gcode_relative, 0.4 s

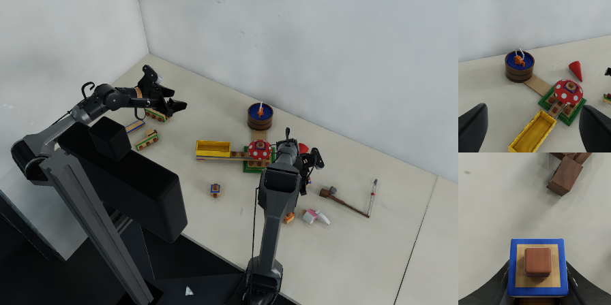R 396 -235 58, 20 -25 -95, -77 -64 1, 31. L 280 181 349, 78 -38 -50, -39 -92 8, 69. Camera -346 -411 1176, 51 33 -79, 53 -85 -1

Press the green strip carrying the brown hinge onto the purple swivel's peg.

T1 G91 G1 X-0.1 Y0.0 Z0.7 A0.0 B0.0 C0.0 S0.0
T2 G91 G1 X0.0 Y0.0 Z0.0 A0.0 B0.0 C0.0 S69.8
